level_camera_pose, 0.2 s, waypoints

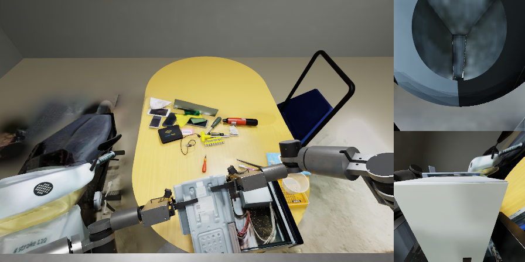R 48 588 253, -97 2 -22, -11 84 53, 46. L -17 602 218, 97 -4 26, 11 -85 -52, 46. Base. Camera 866, -1 77 64, 100 1 0
R512647313403502478489584553046 L496650304597496526511415448046 B500500500

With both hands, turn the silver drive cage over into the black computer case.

R512647313403502478489584553016 L496650304597496526511415448004 B501490503
